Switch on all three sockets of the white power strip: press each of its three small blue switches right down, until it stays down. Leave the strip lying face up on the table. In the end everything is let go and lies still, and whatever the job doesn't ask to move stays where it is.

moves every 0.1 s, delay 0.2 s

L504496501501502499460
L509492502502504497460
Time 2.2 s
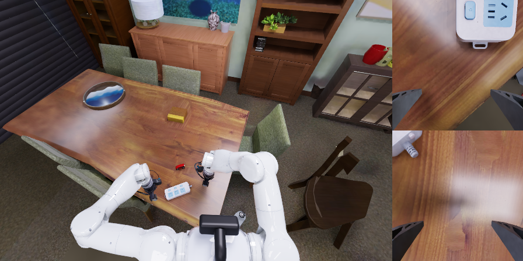C551 R511781368493599508528495596083e555649326 L425787346509600497536494407082e394684279

L512489503503505496460
L507493502502503498460
L508494502502504498462
L511493503502505497477
L513491504502505497500
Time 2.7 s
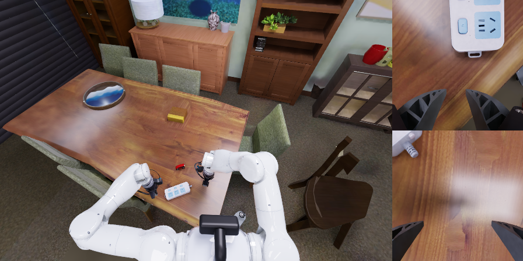C551 R511781368493599508528495596083e555649326 L428784347513599499530495405013e394684278

L513492504502505497500
L513492503503505497500
L508495502502503498500
L507496502501503498500
L509496502501503498500
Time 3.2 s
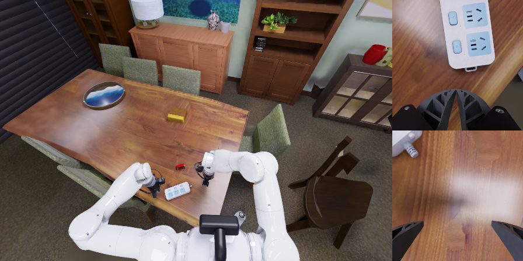C551 R511781368493599508528495596083e555649326 L434781348518598501521497402000e394684277

L509496503502503498500
L509496503502504498500
L508496503502503498500
L508496503502502498500
L508497503501502498500
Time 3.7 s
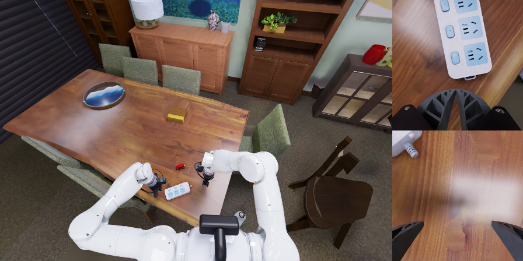C551 R511781368493599508528495596083e555649326 L438779349521598502516499401000e394684277

L506497502501502498500
L505498502501502499500
L503498502
L504498502501502499500
L505498502
